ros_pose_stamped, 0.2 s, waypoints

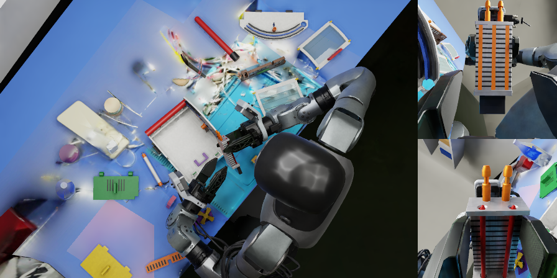R 191 -8 157, 49 86 10, 49 -18 -86, 38. L 177 35 143, -4 -98 20, -51 19 84, 61. Camera 130 154 1206, 10 -15 -98, -84 -55 0
right_pose: {position: {x: 0.1909, y: -0.0080, z: 0.1572}, orientation: {x: -0.671, y: -0.006, z: -0.372, w: 0.641}}
right_gripper: {position: 0.0382}
left_pose: {position: {x: 0.1767, y: 0.0352, z: 0.1431}, orientation: {x: 0.607, y: -0.182, z: 0.191, w: 0.749}}
left_gripper: {position: 0.0608}

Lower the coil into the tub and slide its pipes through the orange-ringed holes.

right_pose: {position: {x: 0.2011, y: -0.0143, z: 0.1559}, orientation: {x: -0.666, y: 0.000, z: -0.400, w: 0.629}}
right_gripper: {position: 0.0000}
left_pose: {position: {x: 0.1770, y: 0.0355, z: 0.1428}, orientation: {x: 0.608, y: -0.182, z: 0.192, w: 0.749}}
left_gripper: {position: 0.0616}
